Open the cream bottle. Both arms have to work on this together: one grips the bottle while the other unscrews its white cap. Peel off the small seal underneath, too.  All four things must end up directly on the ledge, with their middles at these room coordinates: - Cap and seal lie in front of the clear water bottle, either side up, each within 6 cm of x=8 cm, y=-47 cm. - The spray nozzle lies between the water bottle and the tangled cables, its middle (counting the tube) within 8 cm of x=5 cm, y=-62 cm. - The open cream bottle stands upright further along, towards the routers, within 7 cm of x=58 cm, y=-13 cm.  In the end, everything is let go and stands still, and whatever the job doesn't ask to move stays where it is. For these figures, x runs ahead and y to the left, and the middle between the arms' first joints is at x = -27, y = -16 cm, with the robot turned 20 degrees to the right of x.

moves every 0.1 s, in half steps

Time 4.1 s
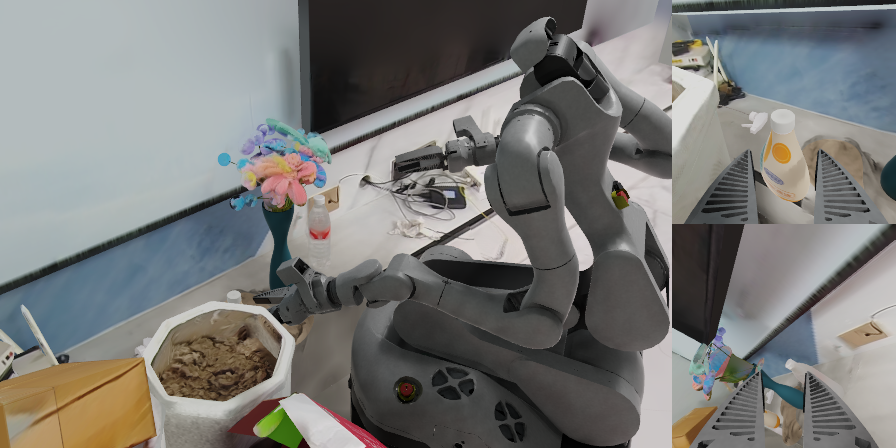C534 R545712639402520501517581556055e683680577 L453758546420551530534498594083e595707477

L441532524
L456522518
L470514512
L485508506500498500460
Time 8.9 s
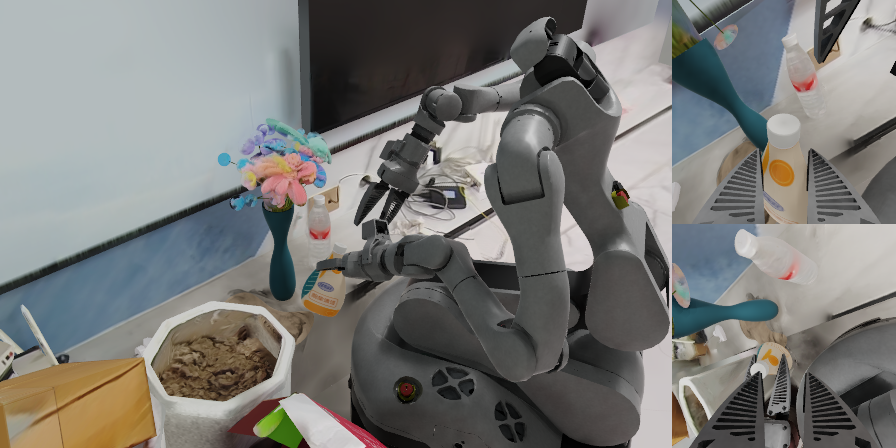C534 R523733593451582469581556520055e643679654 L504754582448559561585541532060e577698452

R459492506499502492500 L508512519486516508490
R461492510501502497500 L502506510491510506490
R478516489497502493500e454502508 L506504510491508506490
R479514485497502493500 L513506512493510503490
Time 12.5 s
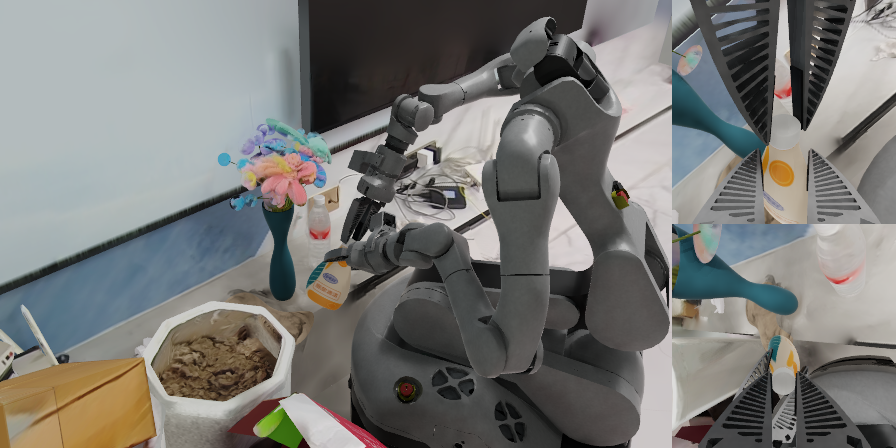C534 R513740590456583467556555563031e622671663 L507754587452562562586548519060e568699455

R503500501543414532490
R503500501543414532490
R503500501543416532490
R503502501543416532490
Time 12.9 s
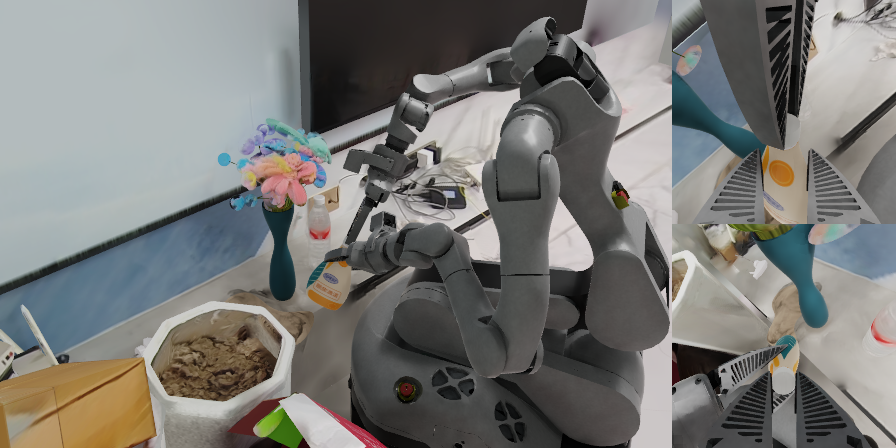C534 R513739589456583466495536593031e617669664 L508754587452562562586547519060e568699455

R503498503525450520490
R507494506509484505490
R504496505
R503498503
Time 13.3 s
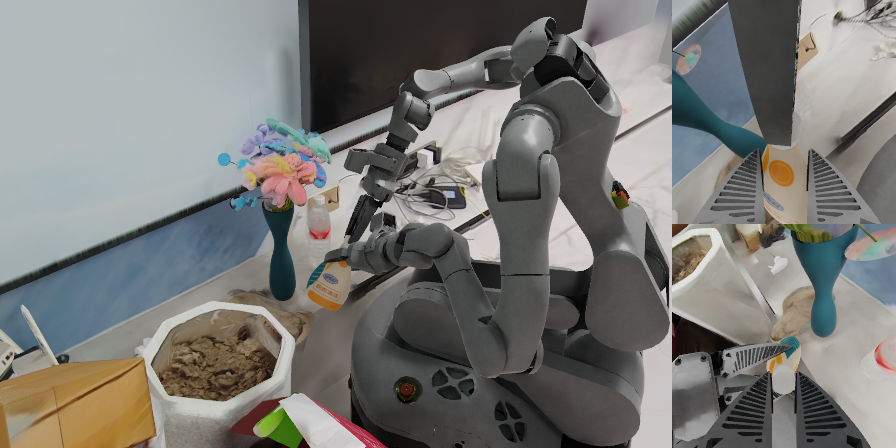C534 R513738589457583465480529594031e615668664 L508754587452562562586547519060e568699455

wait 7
R500502500
R498500501
R501496502
R502494504
R504490505
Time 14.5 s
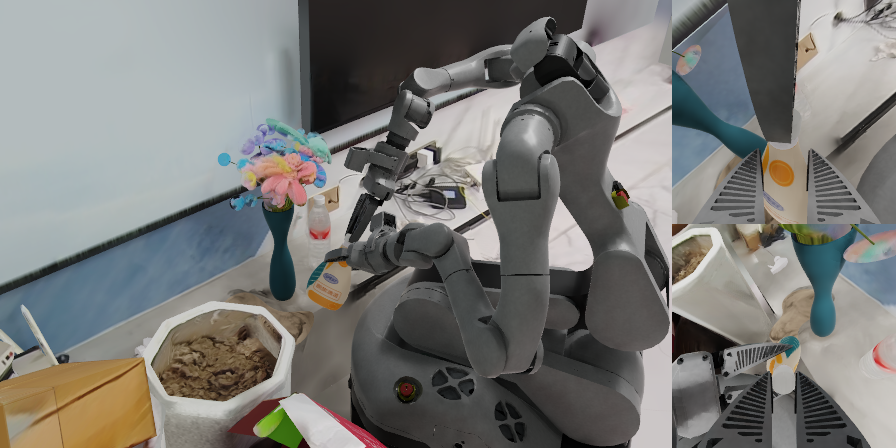C534 R514737590457583466480529594031e615668665 L508754587452562562586547519060e568699455

R504488505
R507486506
R507484506
R507480508
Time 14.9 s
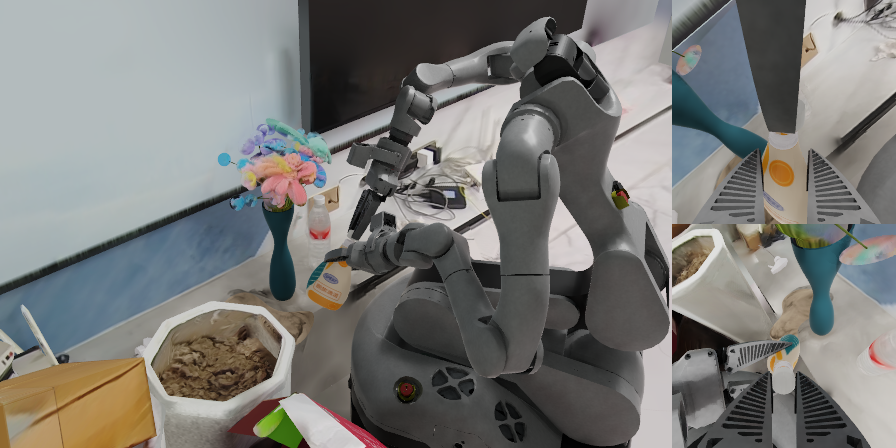C534 R516735591458584466480529594031e616665666 L508754587452562562586547519060e568699455

R506474509
R508476519503500503490
R511480526505498502490e517490504
R507512534512498504490e516506498 L498500496500498500490
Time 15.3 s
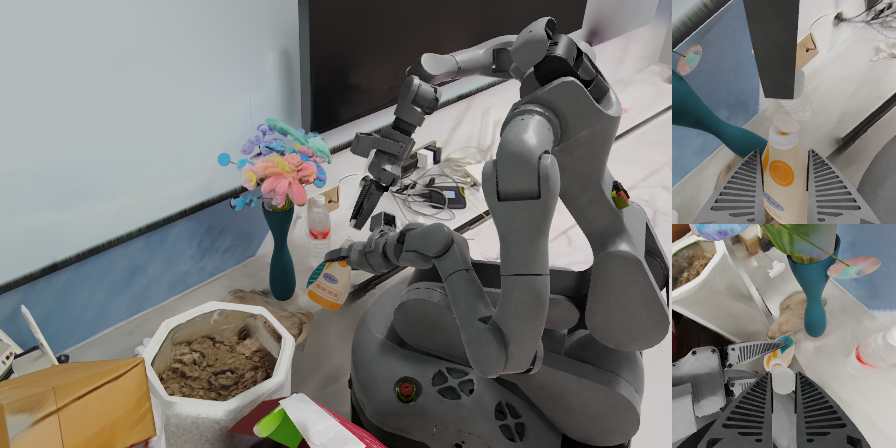C534 R517731595456584468479525595031e618663667 L507754587452562562586547520060e568699455

R511554537516498502490 L498500494502496499490
R506560541519496503490 L497500493504494498490
R507560538519496503490 L498500486509488494490
R504560537519496505490 L501500480514484492490
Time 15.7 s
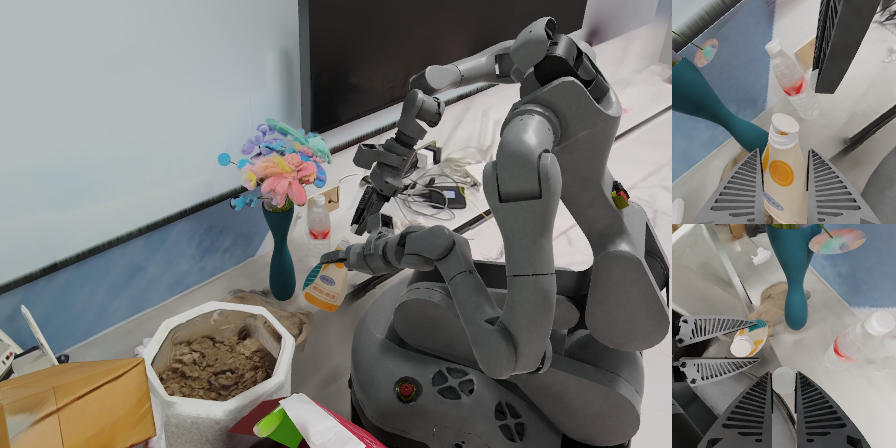C534 R518742605454587480477510597031e621666666 L504752584447560561584546528060e573699454

R505562535519496503490e517534482 L504500477516482491490
R505560533519496503490e516538481 L508504477515482490490
R506564536519496503490 L506504478513480490490
R504562537519496503490 L504502479513480490490
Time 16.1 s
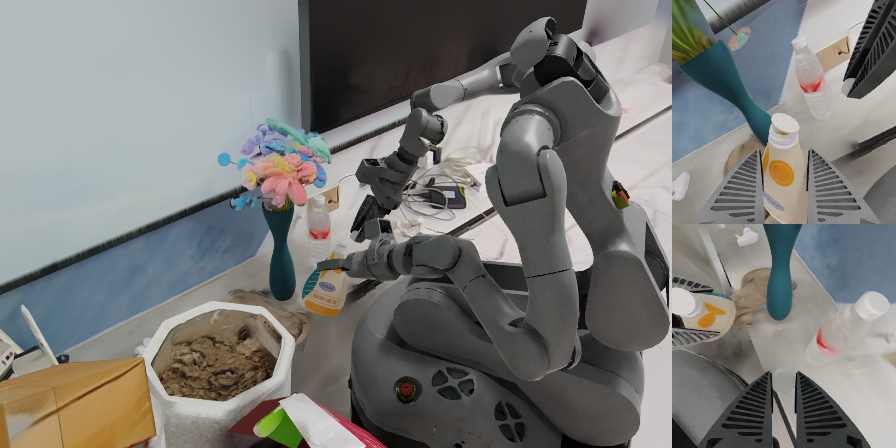C534 R518754614452587492474494596031e624671663 L503752578442556558581539544060e585699452

R505564535519496503490 L502500480515480490490
R504564535517496504490 L500498478518480491490
R504560531517496504490 L502500480516482491490
R499560529514498503490e516536476 L503504475515480490490
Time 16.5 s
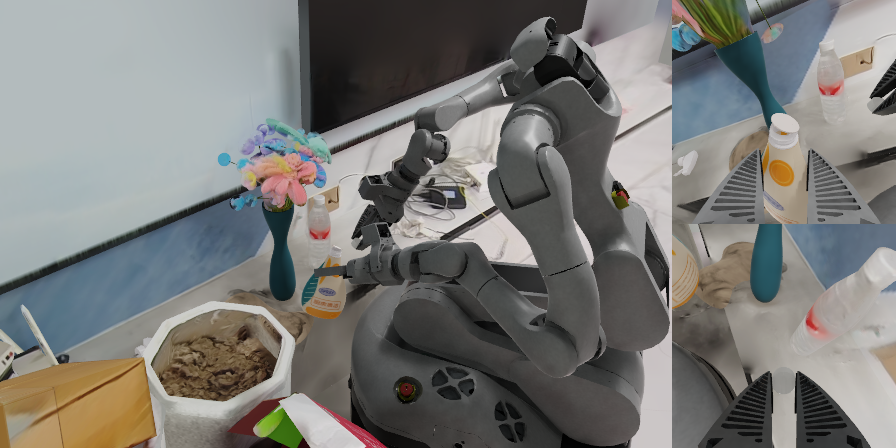C534 R518766623449586503472480594031e627675660 L501751573436553555575530559060e596698453

R493562525510498504490e513538473 L499502472519476488490
R499552513507498501490 L501502480516482491490
R495544504 L503504481514482492490
R484538504 L501502480514482492490
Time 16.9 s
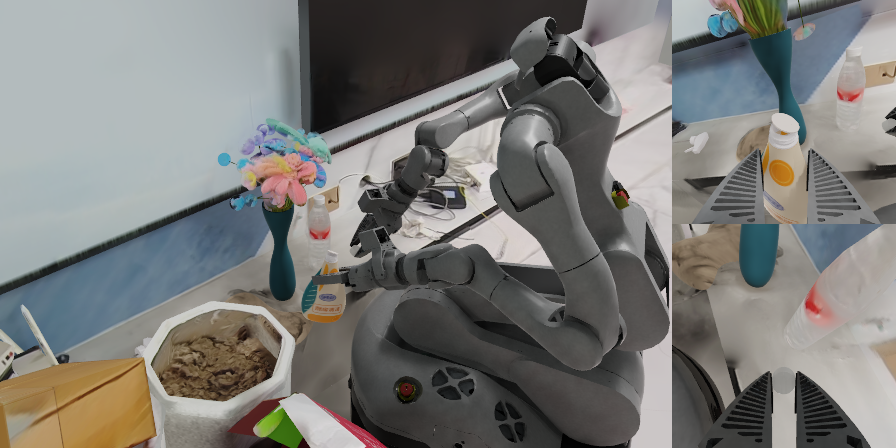C534 R518776627449586507471475592031e629680657 L499750568431551551567520571060e606696455

R483536505 L499502481514482492490
R485520500499500503490 L503504490509490494490
R484514498 L503502492509492494490
R485514495 L501502493509492494490
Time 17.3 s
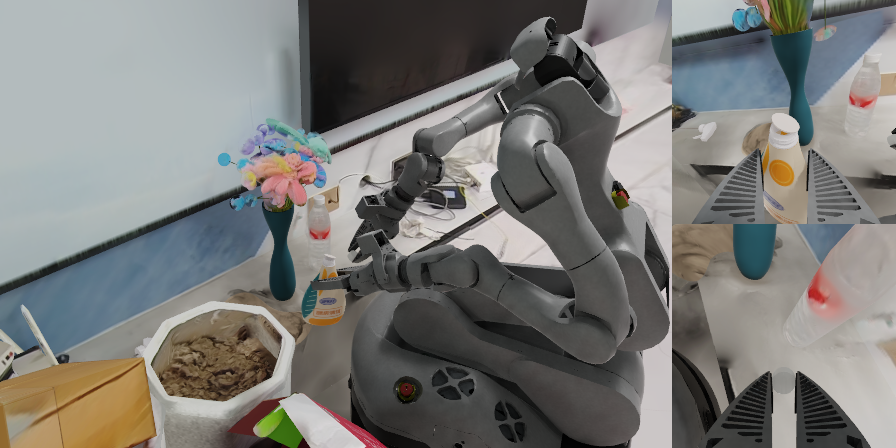C534 R516781629449586508471474592031e628682655 L498750565428550548561513578060e611695457

R486514497 L501500493509490494490
R486512497 L502502495507492495490
R486510497 L502502495505494496490
R485508495 L501500497506496498490
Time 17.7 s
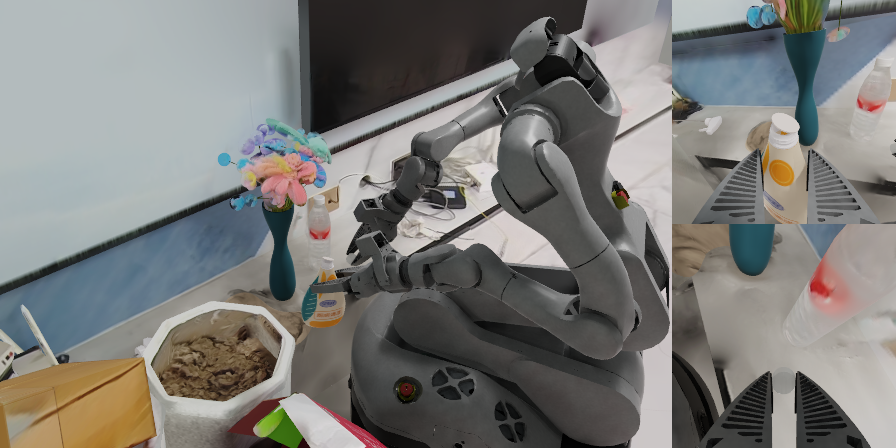C534 R515783629449586508471475592031e628683654 L498749563427550546557510581060e614695458

R487508495 L502500499507496497490
R488508496 L503500497507494497490
R488506496 L504504498505496496490
R489500494499498503518 L505504502
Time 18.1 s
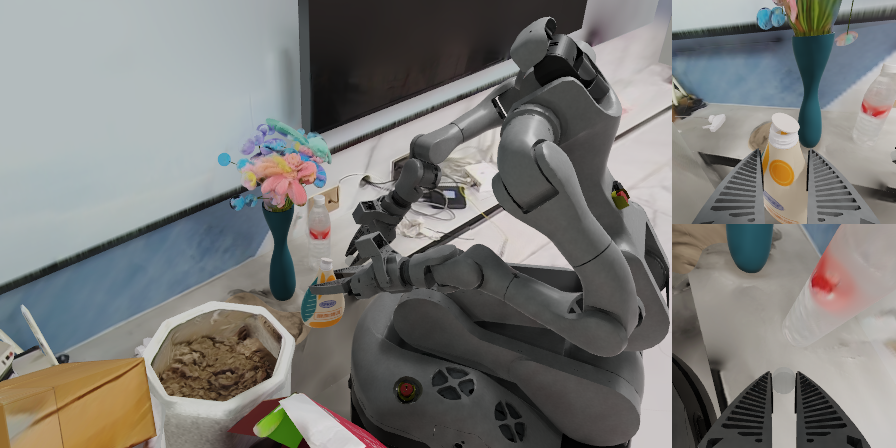C534 R515785630449586508471474592031e627684654 L497749562425549545555507584060e616694459

R491498493499498503518 L506504504
R491496493499500503517 L505502507
R491496493 L505502507
R491496495 L505502507
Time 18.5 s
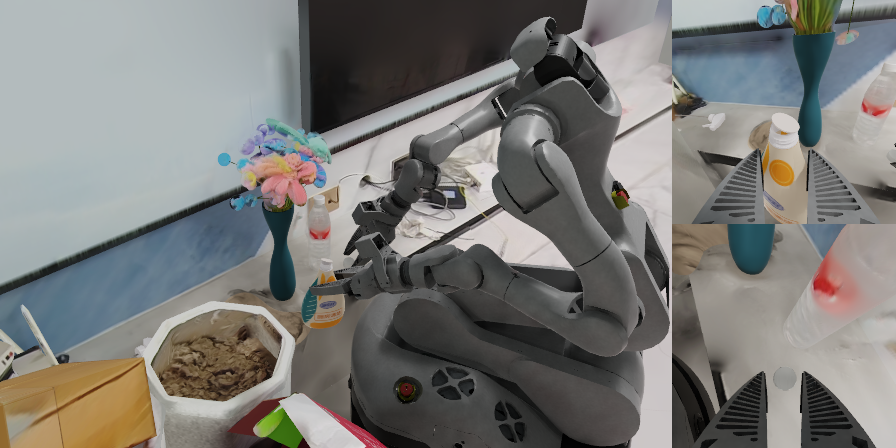C534 R514785629449585507471475592047e627684654 L497749562426550545555506584060e616694459

R495498498 L504500505
L503500503
hold
hold
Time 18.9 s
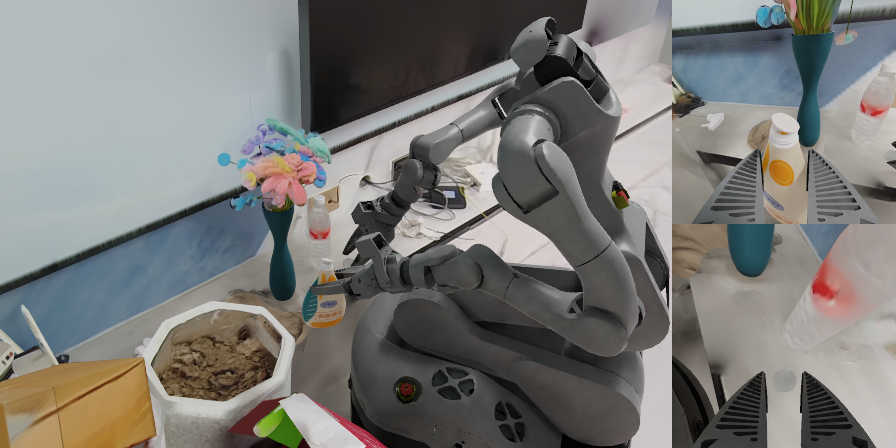C534 R514785629448585507471474592047e627684654 L498749562426550545555506583060e616694459

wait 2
R507480495 L501500502500506500490
R511458491 L501500502500512500490
R515442483498498501500 L499500498498514501490
R514438477496496500500 L500498500498512501490
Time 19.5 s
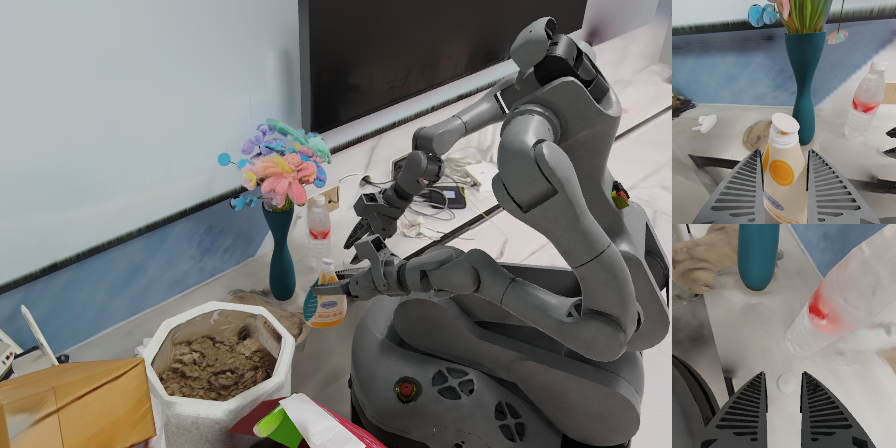C534 R515776625447585505471476593047e628681656 L498750562430550550561505579060e614693455

R512444478496494500500 L498498501498510501490
R505448470494492502500 L498498501498510501490
R498450458493492505500 L498498501498512501490
R495452450491492504500e505496502 L498498501500510500490
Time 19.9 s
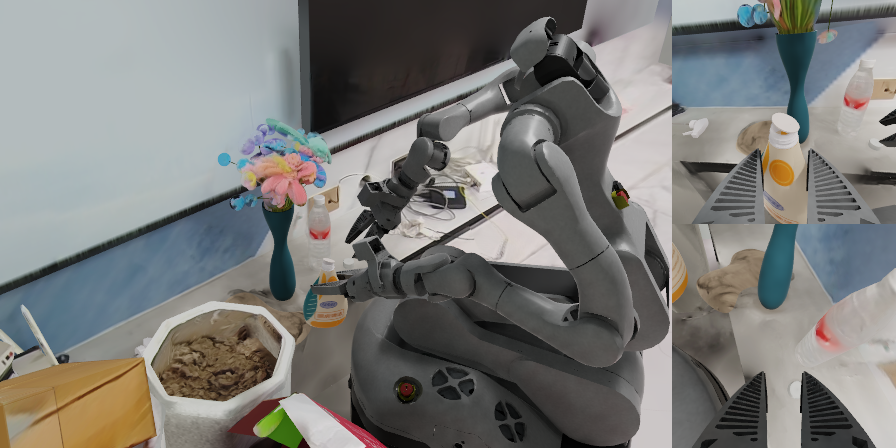C534 R514765618444583499467479592047e629678658 L499750562434551555567506574060e611692452

R490452448489490505500 L497498499500510500490
R499460438486488503500 L496498502498510501490
R497458439486490503500 L496496502499510503490
R491454441487490505500 L496496502500512500490
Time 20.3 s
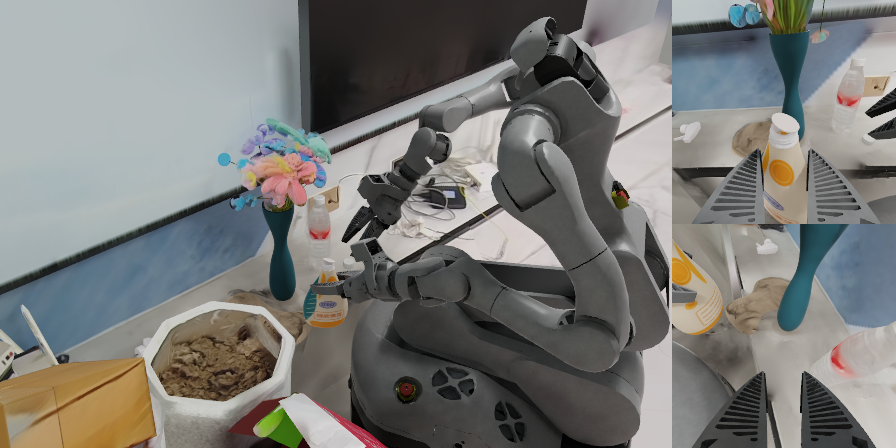C534 R513757606442581487461486591047e629677659 L499749563438551560572506569060e608691449

R487450441488490507500 L497498499500512500490
R487450443488490507500e498508494 L497500499498510501490
R488450440485490506500e497512493 L498502501498510501490
R500462435486488503500 L496500502498510501490
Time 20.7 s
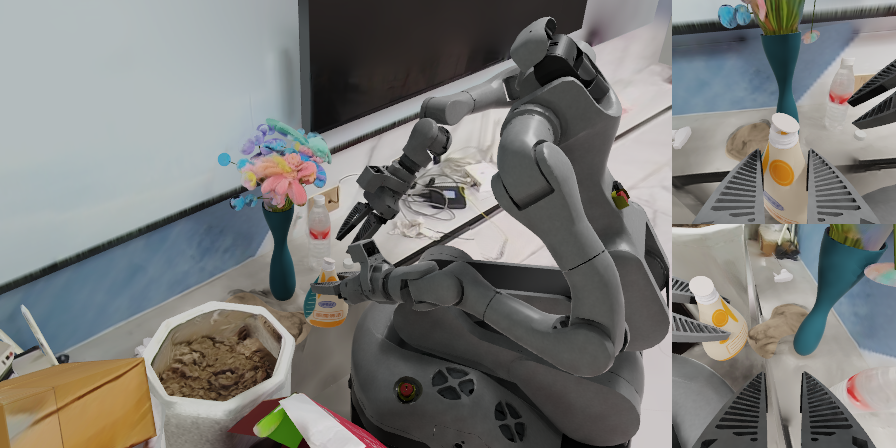C534 R510747595440576476455492589047e628678659 L500749563443552564577506564060e605690446

R497460439489488505500 L496500500498510501490
R488454440487490505500 L497500499500510500490
R484448440488490507500 L497502499500512500490
R486448439486490508500 L496500502498512501490
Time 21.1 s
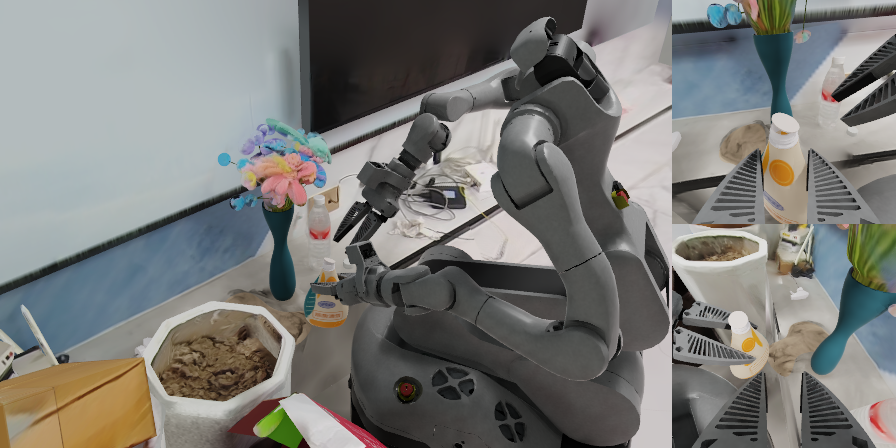C534 R508738583439571466449497586047e625679658 L500749563449552568582506557060e601689443

R487448436485488506500 L496500500498510501490
R488448438487488505500 L496500500498510501490
R486448439488490507500e478520488 L497502497498510501490
R488456438488490507500e480524482 L496498500501506502490
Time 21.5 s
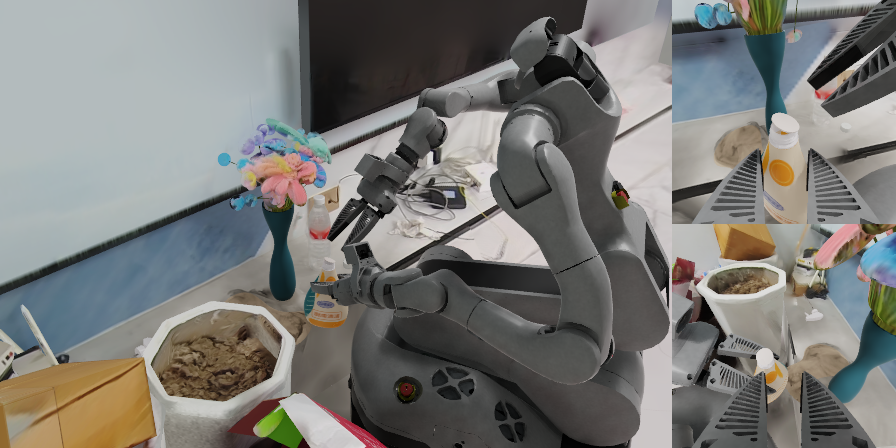C534 R505728571438565455443503582047e622681657 L500749563453553571585506552060e598688441

R490468439489490505500 L496500500
R491478456491492504500 L496500500
R488502470496494502500 L497502497
R486516477 L497500499
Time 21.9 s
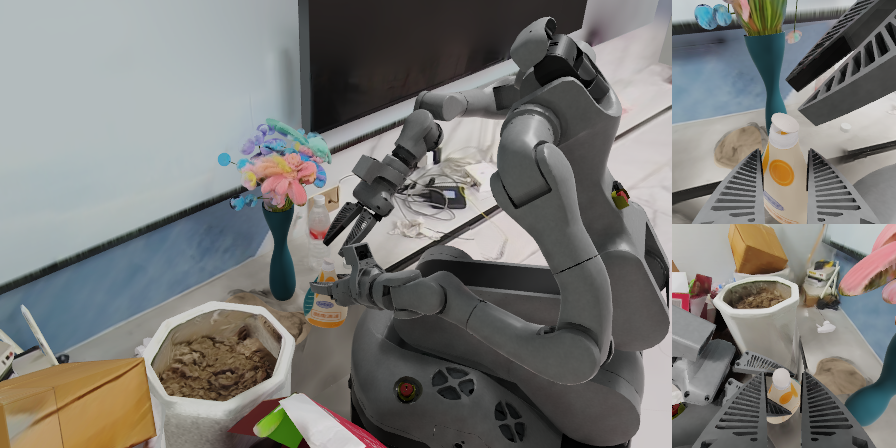C534 R503726563439561449439505579047e619685654 L500750563453552571586506551060e597688441

R488516481498498501500
R491518489
R492518490
R494516491
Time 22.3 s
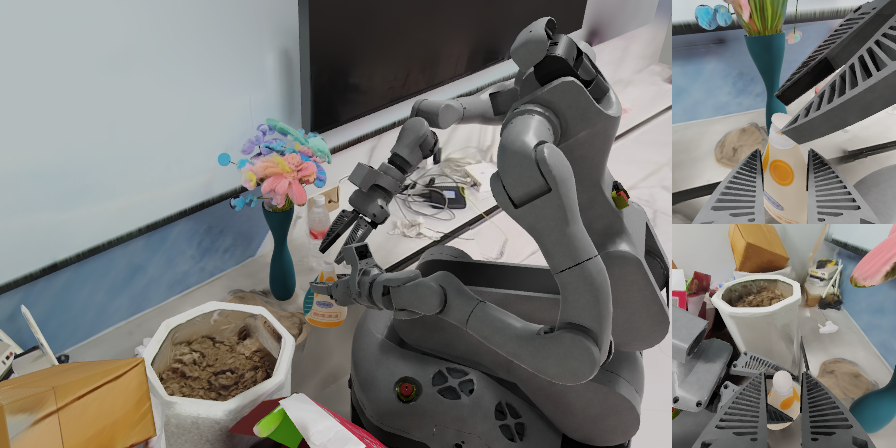C534 R501729561439560448439505579047e618687651 L500749563453552571586506551060e597688441

R495512493
R498510494
R498508494
R498510494
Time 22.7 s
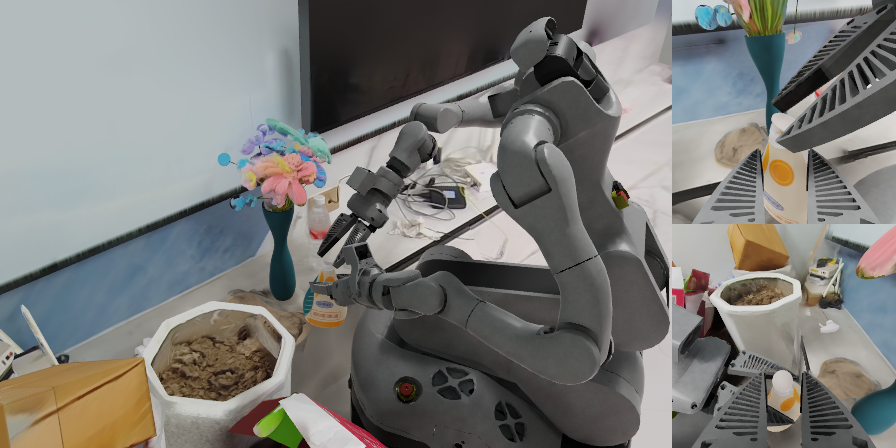C534 R500731560439560448439505579047e617688651 L500749563453552571586506551060e597688441

R495510493
R498506494
hold
hold
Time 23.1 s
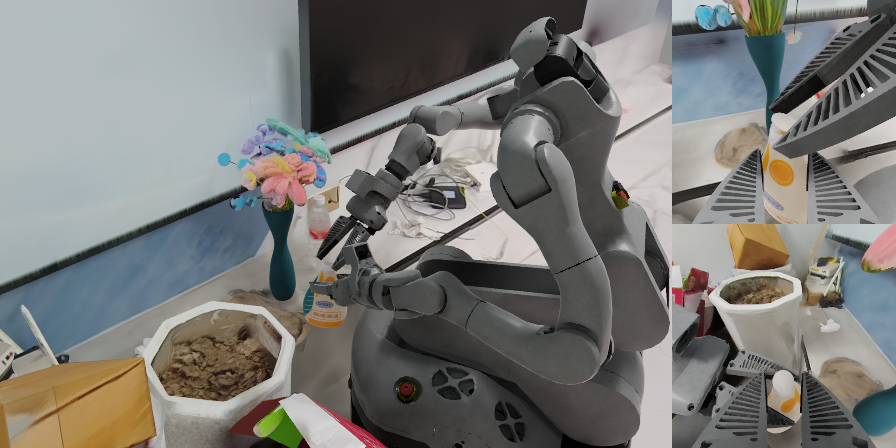C534 R500732559439560448439506579047e617689650 L500749563453552571586506551060e597688441

hold
R502496499
R503490501
R503492501500500500495
R502496504500500500495
R502500506502500499492
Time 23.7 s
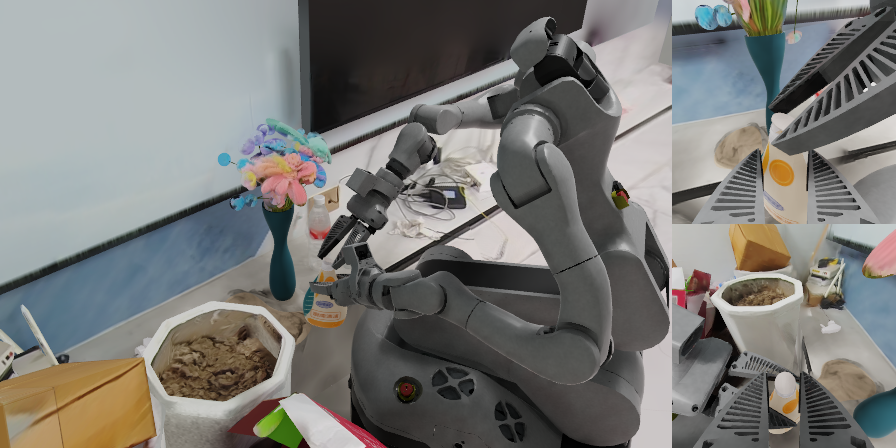C534 R500731559439560448438506578041e617688650 L500749563453552571586506551060e597688441

R502500504500500500492
R502500504499500498492
R502500504499502498492
R501500502500500500492
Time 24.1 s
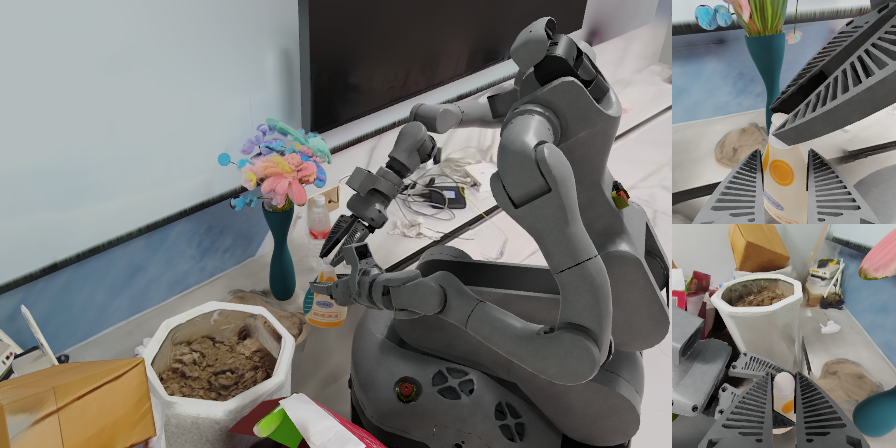C534 R500731559439560448438506579028e617688650 L500749563453552571586506551060e597688441

R501502502502500499492
R502502499502500499492
R502502499500500500492
R502500499500500500495
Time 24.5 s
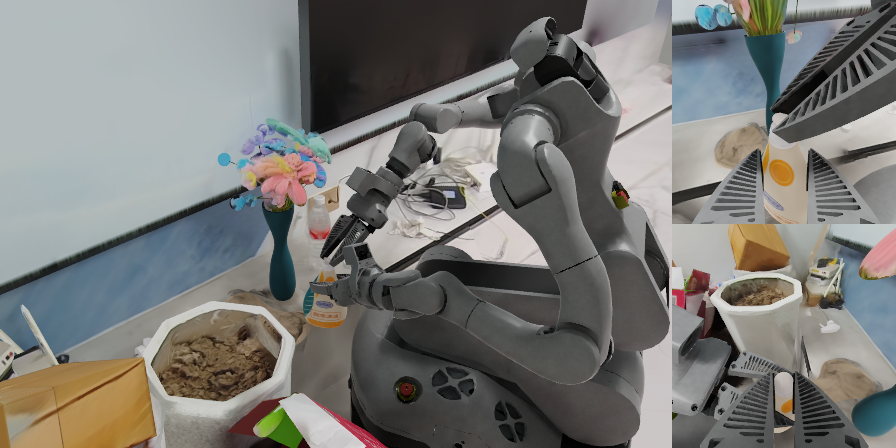C534 R500731559439560448438506579025e617688650 L500749563453552571586506551060e597688441

R500500500500500500506
R501494502
R503490501
R503484503
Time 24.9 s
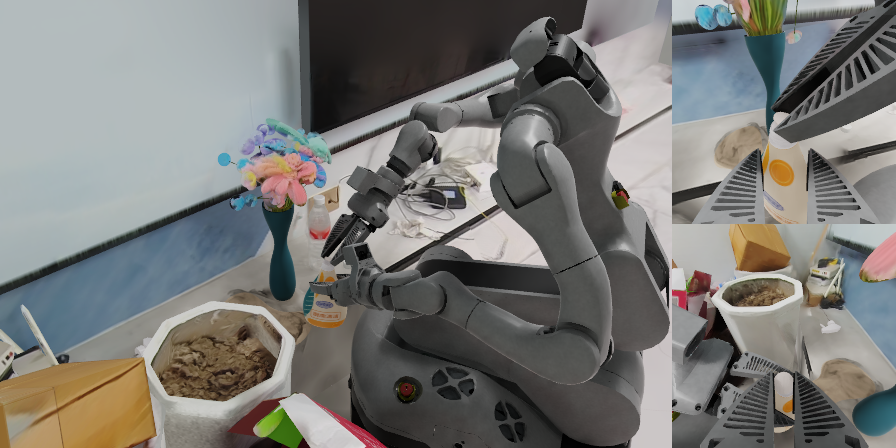C534 R501730559440560448438506578025e617688651 L500749563453552571586506551060e597688441

R500482504
R499478507
R500476506
R501472508
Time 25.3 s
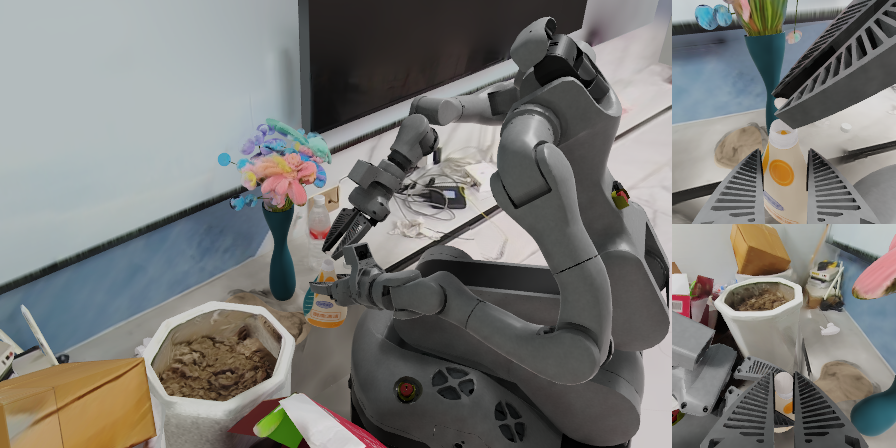C534 R501726560440560448438506578025e616687651 L500749563453552571586506551060e597688441

R503470507
R500482506
R498494505
R498498505
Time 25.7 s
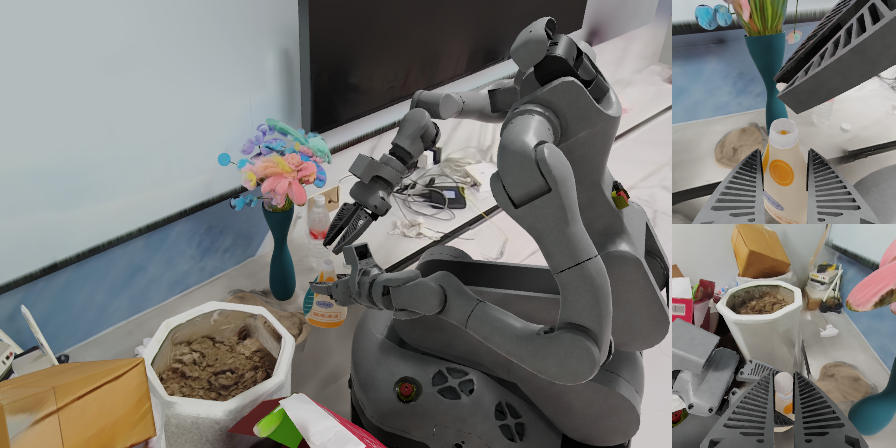C534 R501723560439560448438506579025e615686652 L500749563453552571586506551060e597688441

R497498503
R499498503
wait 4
R510500520503506497500
R521500537505512496500
R534508551509514494500 L473496498501492497490
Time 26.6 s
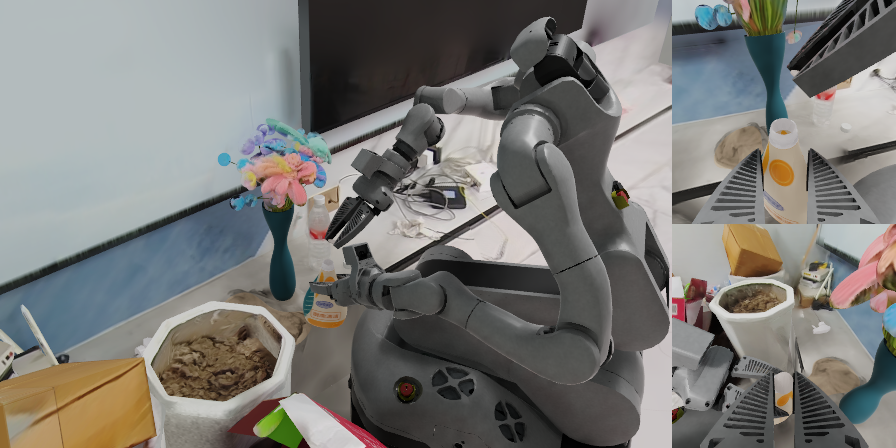C534 R503722566437562453443505582025e617685654 L499749563453552571585506552060e597689442

R541514559508516493500 L449492497501482497490
R534520553508516493500 L430488498503476497490
R528522543506514493500 L427486502505476496490
R523518536502512495500 L424486499506474498490
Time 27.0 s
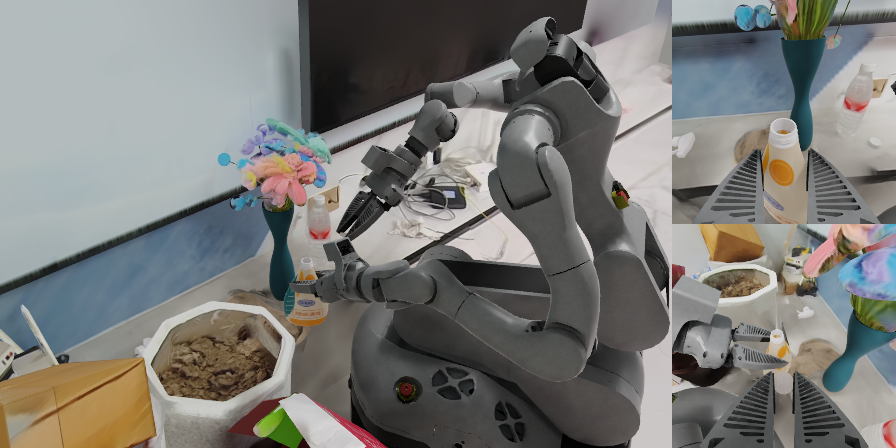C534 R509725576436567463452502588025e624681657 L486747562443552564576503565060e595695449

R521520535502512495500 L426490500505474496490
R521526535501512493500e529494501 L426492498503476497490
R516526534502510495500 L424490499503476497490
R517534532501510493500 L424492499503476497490
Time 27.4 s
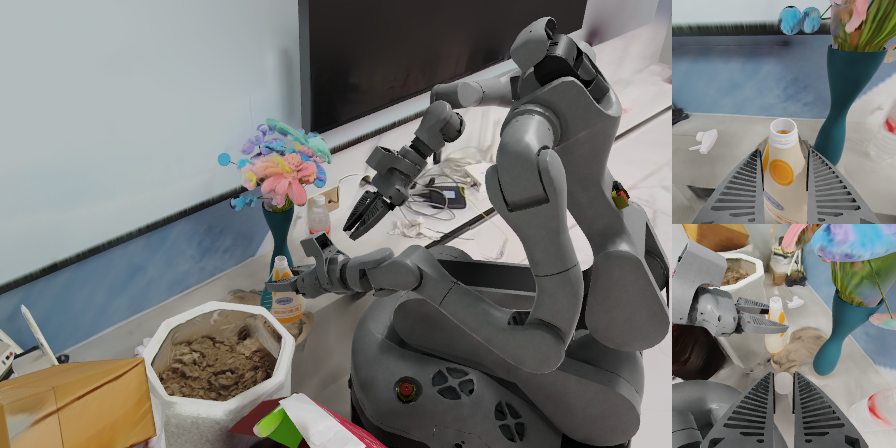C534 R513730583436570469458502591025e630679658 L471745561434552554564500577060e590702460

R514538533502512495500 L422494499504478498490
R510536535500512496500 L424494499502478499490
R510538535500512496500 L424496499501480497490
R510540535502510495500e525510488 L423496501502482499490
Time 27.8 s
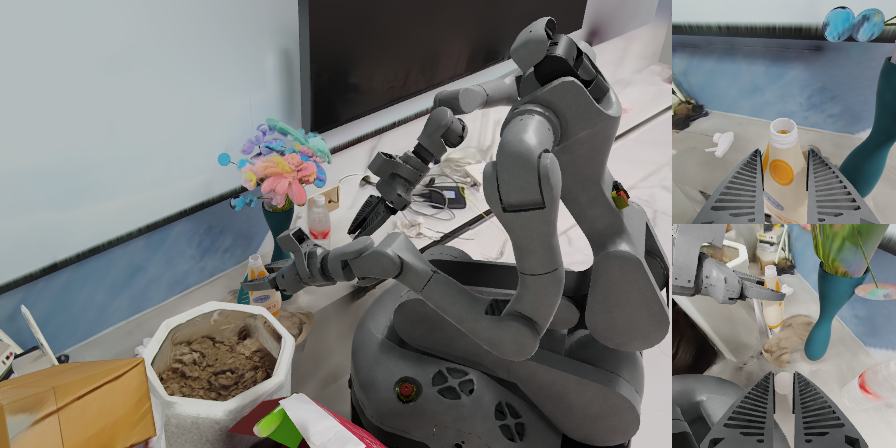C534 R515736590436573474465503594025e635677658 L456745561428552545552498585060e583707472

R509540533502510495500e524514484 L421498498500482500490
R512546530500510494500 L423500497500482500490
R511544532500512496500 L425500500500484500490
R509540533500512496500 L424502499500486500490
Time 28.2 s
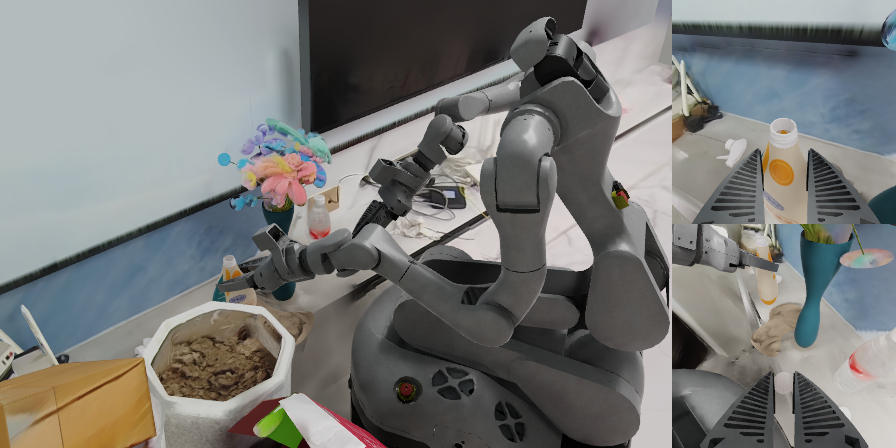C534 R517745596438575479472503596025e639679655 L441745561423552537542497591060e574709482

R509540533502510495500 L421500498500486500490
R506540536502510495500e517514484 L419498496500486500490
R507542534500510496500e518516482 L420498500500486500490
R512544530500510496500 L420500500499488503490
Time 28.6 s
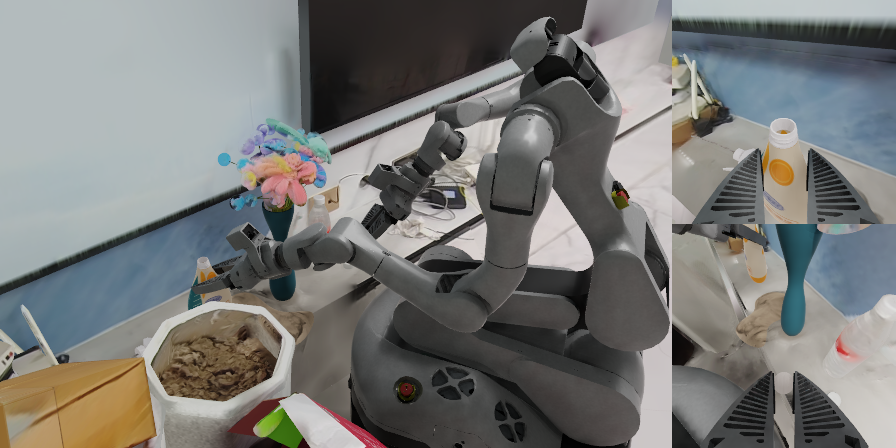C534 R519752603439578484478503598025e642680653 L426746561420553530534497594060e564708490

R514544529500510496500 L421504502499490503490
R508540531500512496500 L423506501500490500490
R510542530500512496500 L423504501500492500490
R509542529500510496500 L422504506
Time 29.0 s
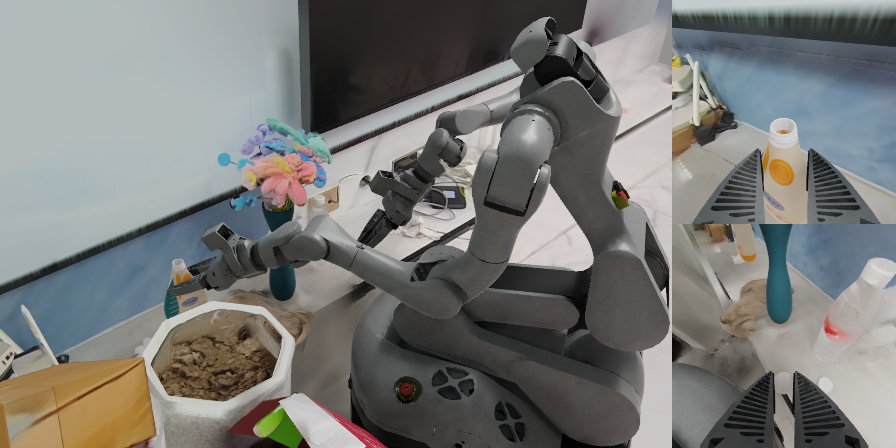C534 R521760610441580489486503599025e644681652 L412748561419553525528497596060e553705496

R510542530502510495500 L422508504499496503490
R507542527500510496500 L422510504
R506542526500510496500 L422510506
R507540523500508496500 L424508505
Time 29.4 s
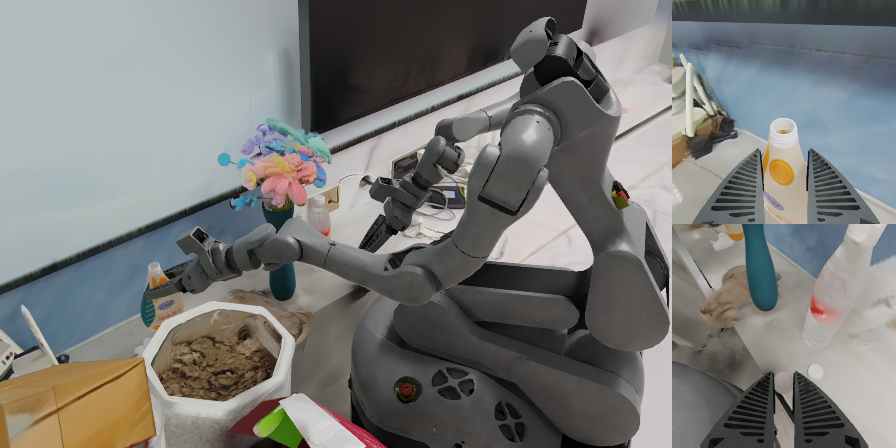C534 R522768616443582494492502600025e645683650 L397752562418552524526498596060e540699499

R503540523501506497500 L425510507
R498540522500506500500e503518481 L427512506
R497536514499504498500e503520481 L435510505
R496538510 L454514504
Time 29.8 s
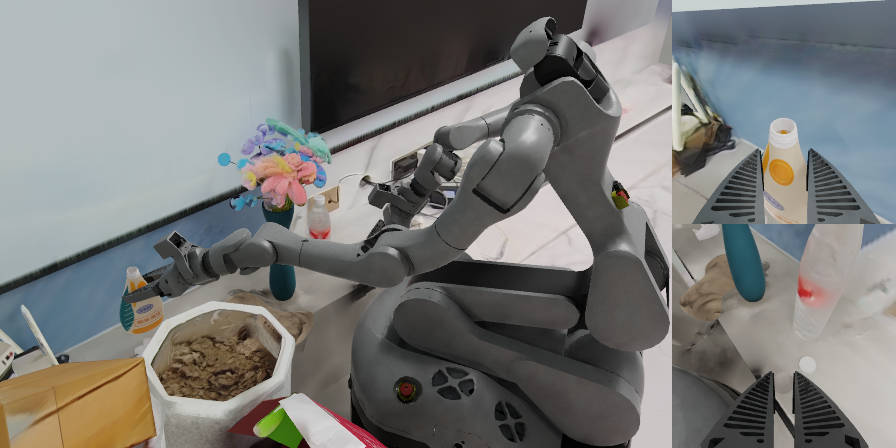C534 R522775620444583496495501600025e645686648 L385755563418552524526498596059e528690502

R493538509 L468518502
R492534507500502500500 L481520501
R491518504 L487510501
R492514501 L494508500
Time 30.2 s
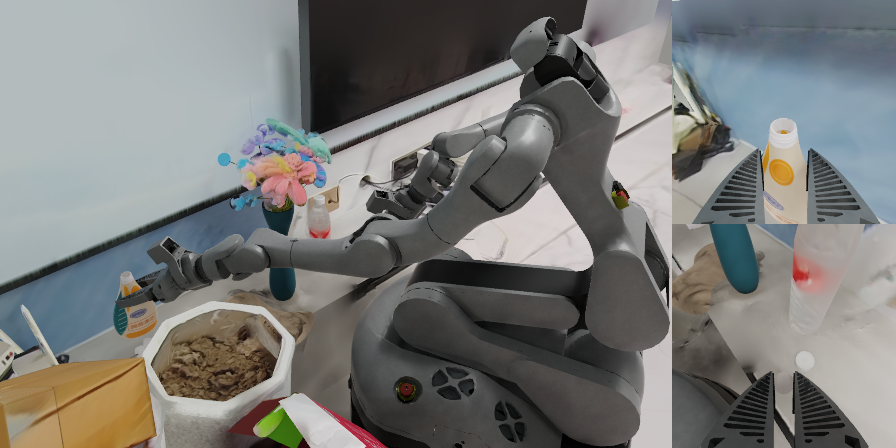C534 R522781622445583497496501600025e644688646 L381759563418552523526498596059e523685503

R492514501 L498512501
R492516501 L500514500
R491514499 L500510500
R493512499 L500508500
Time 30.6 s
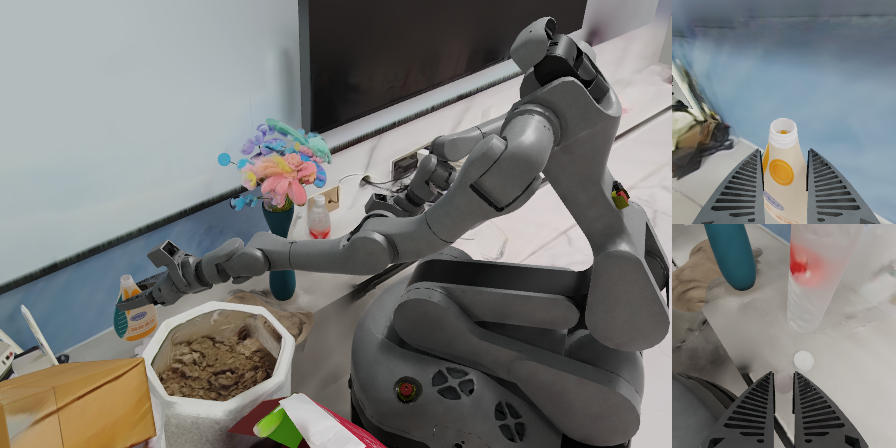C534 R521784623445584497496501600025e644689645 L381761563418552523526498596059e521684503

R493510499 L500510500
R493510499 L500510500
R493510499 L498508501
R495506498499500503517 L500506500499500498526
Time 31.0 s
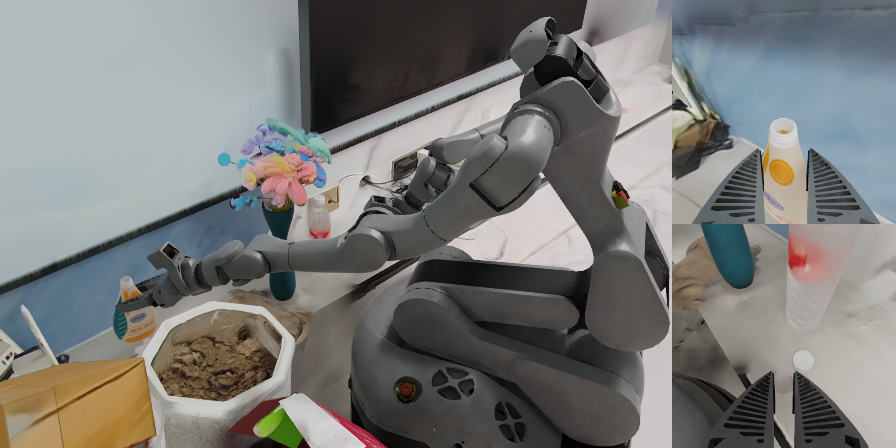C534 R520785624445583497497501600027e643689645 L381762563417551524526498596060e520682504

R497502497499500503517 L503506501499500498526
R498502496498500501512 L503506501499500498524
R501504497 L504508500499500498505
L504508500
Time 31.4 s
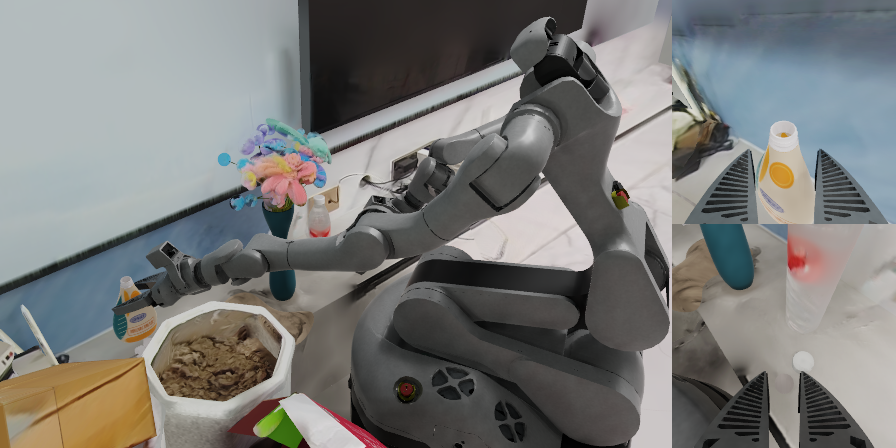C534 R520785624444583497497502600041e643689645 L380761563417551523526498596083e519681504

L506510500
L506508500
L504508498
L504506498
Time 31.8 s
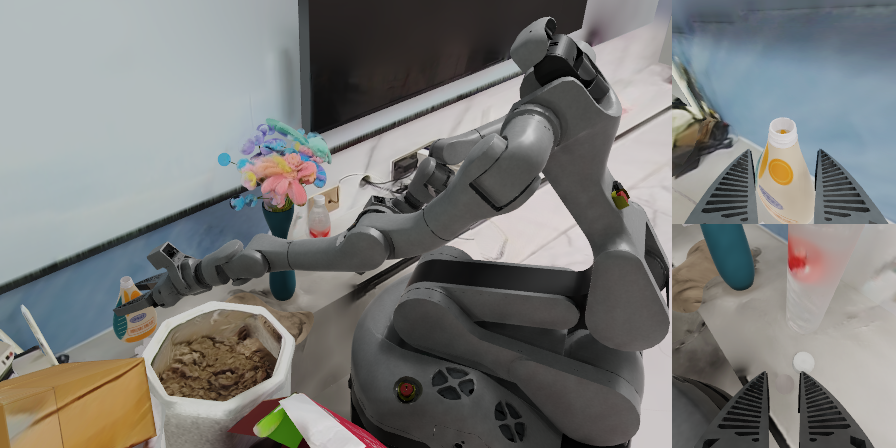C534 R520785623444583496497502600041e644689645 L381762563418552523526498596083e520682504

hold
hold
L502504499
hold
